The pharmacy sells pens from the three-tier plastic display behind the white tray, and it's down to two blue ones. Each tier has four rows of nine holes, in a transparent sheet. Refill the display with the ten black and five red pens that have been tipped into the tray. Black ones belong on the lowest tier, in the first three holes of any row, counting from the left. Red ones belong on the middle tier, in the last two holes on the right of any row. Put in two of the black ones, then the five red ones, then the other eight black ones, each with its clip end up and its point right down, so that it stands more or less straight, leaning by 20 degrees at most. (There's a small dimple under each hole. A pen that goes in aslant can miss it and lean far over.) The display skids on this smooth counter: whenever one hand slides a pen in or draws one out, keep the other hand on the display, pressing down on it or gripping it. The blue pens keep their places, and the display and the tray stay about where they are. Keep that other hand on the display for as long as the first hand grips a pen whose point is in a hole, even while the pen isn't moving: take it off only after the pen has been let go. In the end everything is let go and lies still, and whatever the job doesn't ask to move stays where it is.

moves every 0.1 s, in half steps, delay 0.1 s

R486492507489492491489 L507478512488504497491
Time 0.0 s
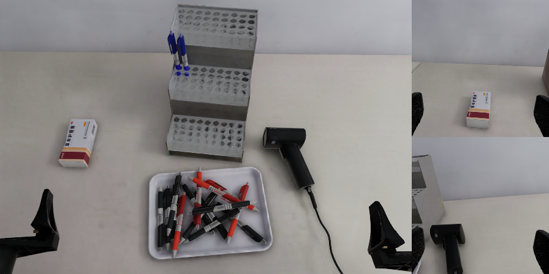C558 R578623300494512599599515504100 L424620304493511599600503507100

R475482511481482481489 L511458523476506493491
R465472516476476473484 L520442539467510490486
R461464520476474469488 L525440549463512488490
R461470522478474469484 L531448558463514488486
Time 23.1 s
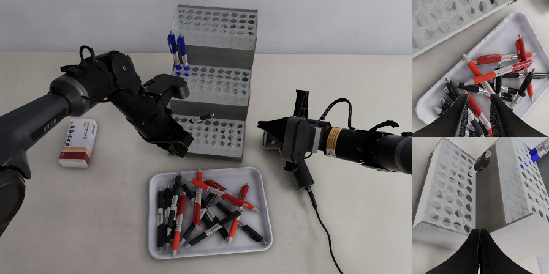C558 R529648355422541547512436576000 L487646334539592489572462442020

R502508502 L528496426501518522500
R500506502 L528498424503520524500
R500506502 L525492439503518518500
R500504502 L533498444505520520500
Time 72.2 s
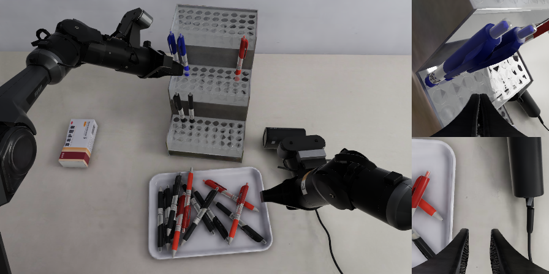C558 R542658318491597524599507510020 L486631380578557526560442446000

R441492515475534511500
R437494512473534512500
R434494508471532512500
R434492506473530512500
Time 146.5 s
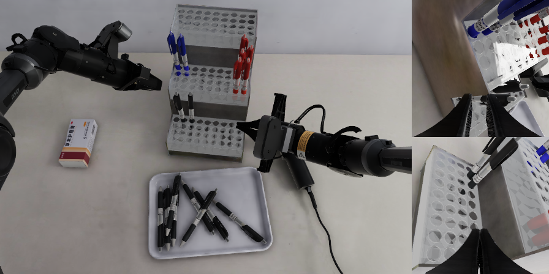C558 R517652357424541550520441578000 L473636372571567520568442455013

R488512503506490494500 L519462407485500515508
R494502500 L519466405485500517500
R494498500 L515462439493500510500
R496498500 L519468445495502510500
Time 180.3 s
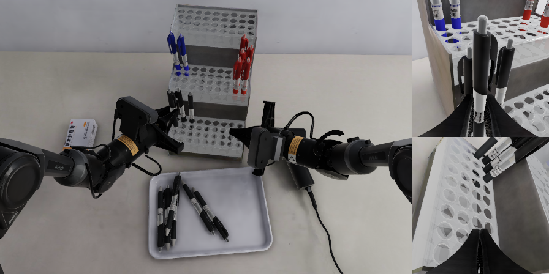C558 R515660359421538549514435574000 L481649365556525579582499443010

R504520492494500496500 L496524498
R504520492494500496500 L496522498
R504520492494500496500 L496520498
R504520492494500496500 L496520498
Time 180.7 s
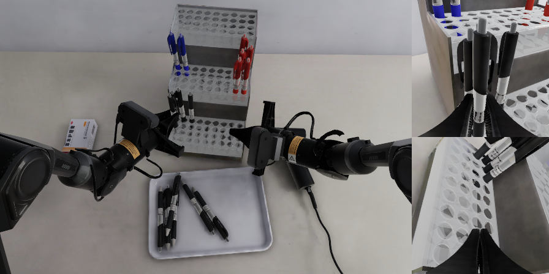C558 R515660359421538549514435574000 L481653366556525579582499443010

R504520492494500496500 L496520498
R504520492494500496500 L496516498
R504520492494500496500 L498510498
R504520492494500496500 L498506498
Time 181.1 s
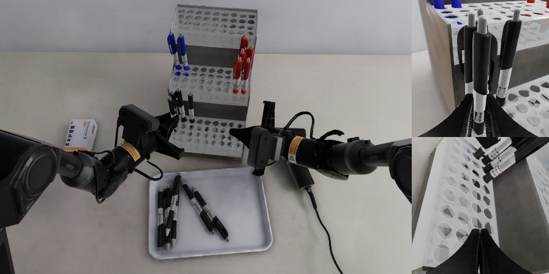C558 R515660359421538548514435574000 L481654366555525579582499443010

R504520492494500496500 L498506498
R504520492494500496500 L498506498
R504520492494500496500 L498504498
R504520492494500496500 L498504498
R502520492494500496500
R504520492494500496500
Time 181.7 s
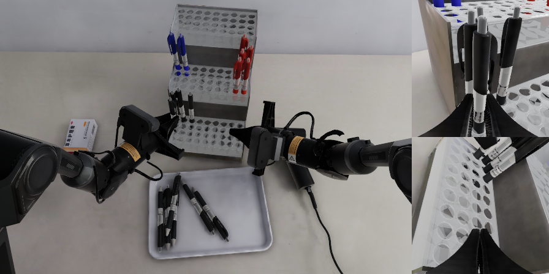C558 R515660359421538549514435574000 L481655366555525579582500443010

R504520492494500496500
R502520492494500496500
R504520492494500496500
R504520492494500496500
R502520492494500496500
R504520492494500496500 L502502498498500502514
R504520492494500496500 L500502498500500502508
R502520492494500496500 L500502498500500502505
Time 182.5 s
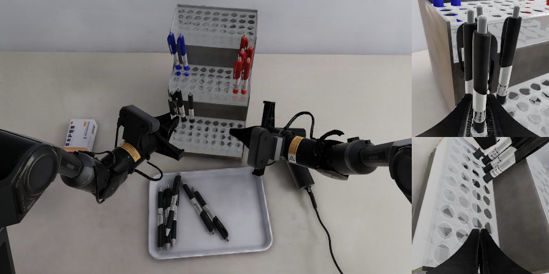C558 R515660359421538549514435574000 L481655365555525579582500443019

R504520492494500496500
R504520492494500496500
R504520492494500496500
R504520492494500496500 L489498489
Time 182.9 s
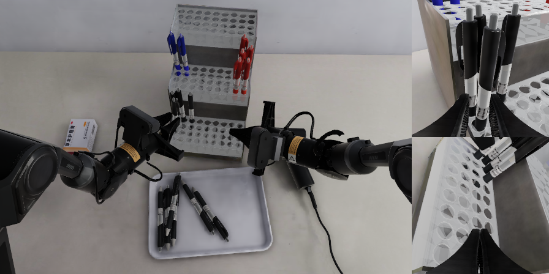C558 R515660359421538548514435574000 L481655365555526579582501443018

R504520492494500496500 L479496477500500498500
R504520492494500496500 L470490466500498498500
R504520492494500496500 L464480460
R504520492494500496500 L458482470496494502500
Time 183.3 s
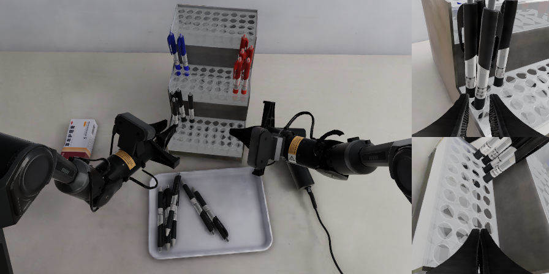C558 R515660359421538549514435574000 L478657360555528579582499443018

R504520492494500496500 L453488485488488509500
R502520492494500496500 L448496499479482513500
R502520492494500496500 L442508505471476516500
R504520492494500496500 L436512502465470512500
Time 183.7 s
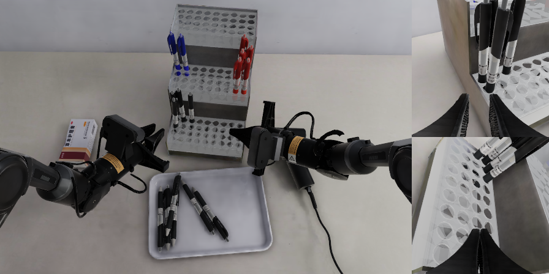C558 R515660359421538549514435574000 L471655357549537579585501448018

R504520492494500496500 L436508500463468510500
R504520492494500496500 L446506497462470508500
R504520492494500496500 L456508494460472508500
R504520492494500496500 L473516491458476506500
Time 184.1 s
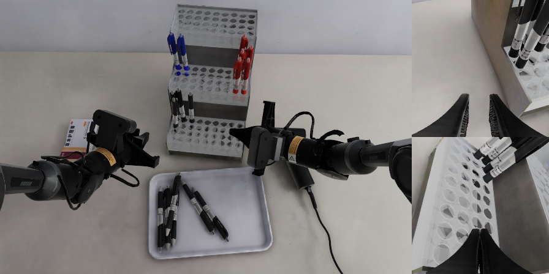C558 R515660359421538549514435574000 L462658356533557575592499461018

R504520492494500496500 L487522487458478506500
R504520492494500496500 L501520480456482504500
R502520492494500496500 L509518473456484504500
R504520492494500496500 L514510465456484504500
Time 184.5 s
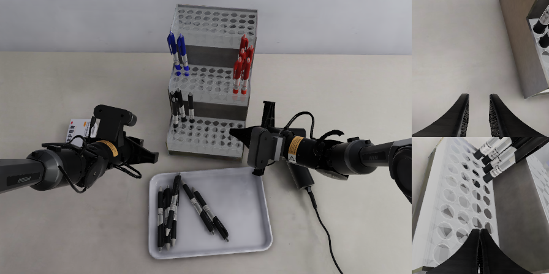C558 R515660359421538549514435574000 L459663352520578560596495474018

R504520492494500496500 L516506459456486506500
R502520492494500496500 L521500451456488504505
R504520492494500496500 L523496447454488505505
R504520492494500496500 L533494446454490505500
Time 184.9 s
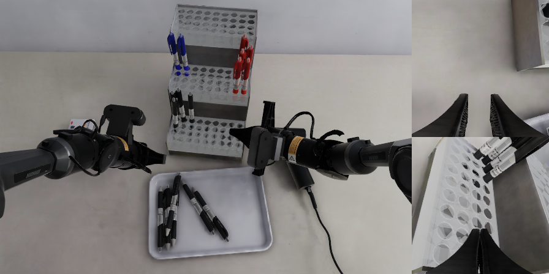C558 R515660359421538549514435574000 L462665344513591539598494482022

R502520492494500496500 L541494446454492505500
R504520492494500496500 L549498443452494507500
R504520492494500496500 L553502439450496509500
R504520492494500496500 L553500437452498509500
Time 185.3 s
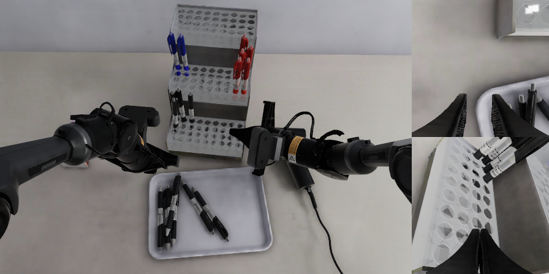C558 R515660359421538549514435574000 L469664337509598519599494485022

R504520492494500496500 L545496441458500508500
R504520492494500496500 L537494450466500508500
R504520492494500496500 L522494469478498505500
R504520492494500496500 L517494473482498505500
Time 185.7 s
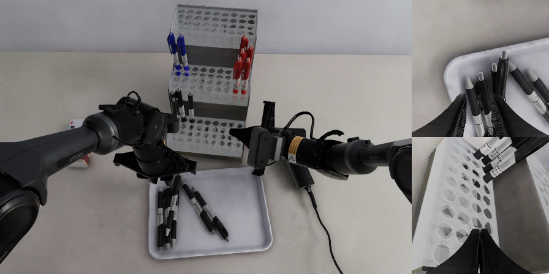C558 R515660359421538549514435574000 L476663328504600498599495485022

R504520492494500496500 L515492475484498505500
R504520492494500496500 L517492475484500505500
R504520492494500496500 L515494477484498505500
R502520492494500496500 L513494481486498503500
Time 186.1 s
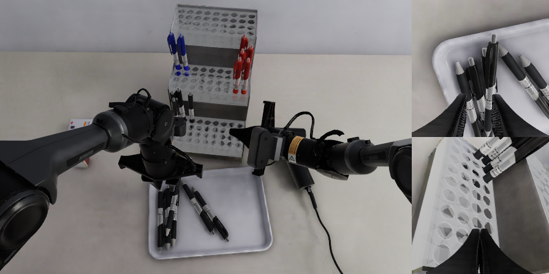C558 R515660359421538549514435574000 L479662325502600490599496484022

R504520492494500496500 L513494481488498503500
R504520492494500496500 L513494481488498503500
R504520492494500496500 L513494481488500505500
R504520492494500496500 L509496487490498503500
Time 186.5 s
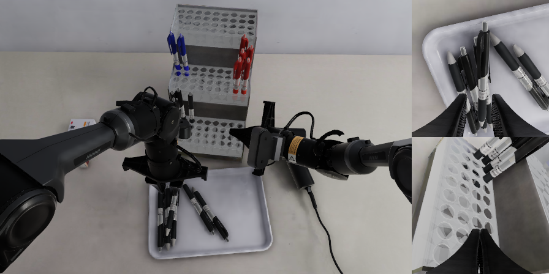C558 R515660359421538549514435574000 L481661323501599485599497484022

R504520492494500496500 L504496492492498502500
R504520492494500496500 L502498496
R504520492494500496500 L502498496
R504520492494500496500
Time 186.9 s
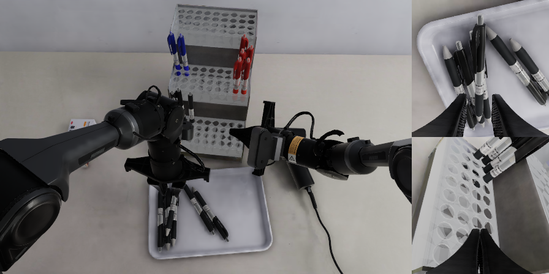C558 R515660359421538549514435574000 L481661322500599483599497484022

R504520492494500496500
R502520492494500496500
R502520492494500496500
R504520492494500496500
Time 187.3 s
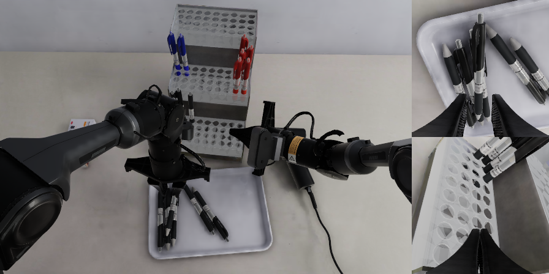C558 R515660359421538549514435574000 L481661322500598482599497485022

R504520492494500496500
R504520492494500496500
R504520492494500496500
R504520492494500496500
R504520492494500496500
R504520492494500496500 L500518496496500502500
R504520492494500496500 L500538492492498504500
R504520492494500496500 L499548490492498506500
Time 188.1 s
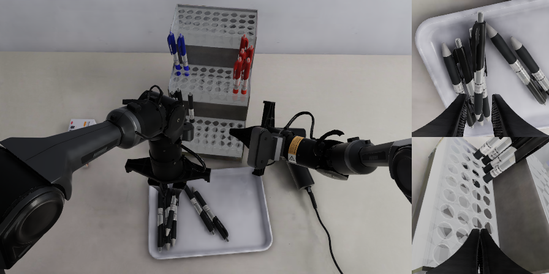C558 R515660359421538549514435574000 L481662321499598480599498485022

R502520492494500496500 L499548490492498504500
R504520492494500496500 L500542494
R504520492494500496500 L500536494
R504520492494500496500 L500530494
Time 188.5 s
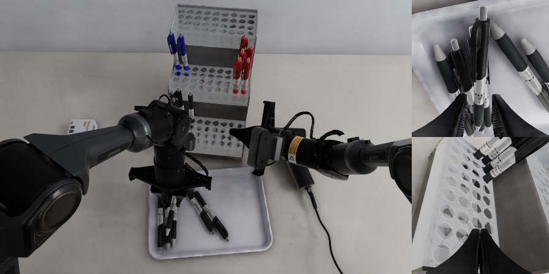C558 R515660359421538548514435574000 L481670319497597476599500487022

R502520492494500496500 L500526496
R504520492494500496500 L500518498
R504520492494500496500 L498512500
R504520492494500496500 L498508500
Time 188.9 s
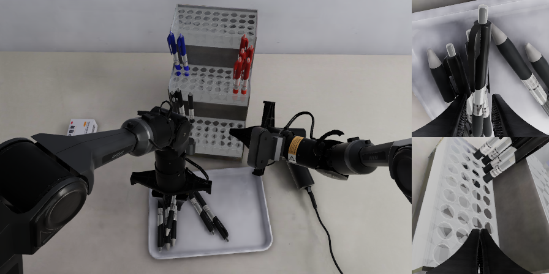C558 R515660359421538548514435574000 L481672319497597476599500487022

R504520492494500496500 L498506500
R504520492494500496500 L498506500
R504520492494500496500 L498506500
R504520492494500496500 L498504500
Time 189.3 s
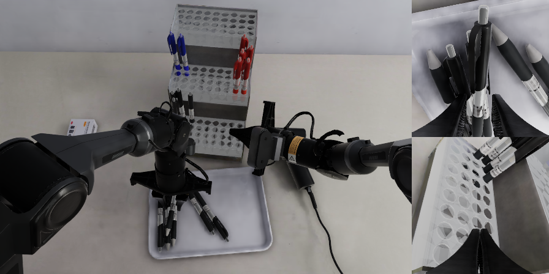C558 R515660359421538549514435574000 L481673318497597476599500487022

R504520492494500496500
R502520492494500496500 L500500500502502500478
R504520492494500496500 L500500500500500500478
R504520492494500496500 L500500500500500500491
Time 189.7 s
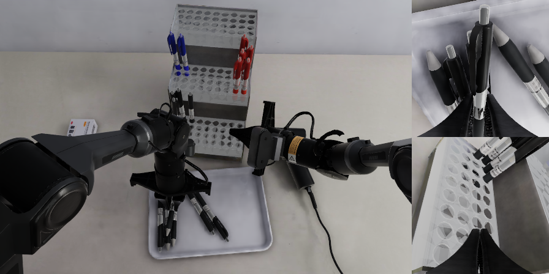C558 R515660359421538549514435574000 L481673318497597476599500487010

R504520492494500496500 L500498500500500500491
R504520492494500496500 L500498500500500500491
R504520492494500496500 L500486500
R504520492494500496500 L500472500
R504520492494500496500 L500452500
R504520492494500496500 L500434500
R502520492494500496500 L500446502
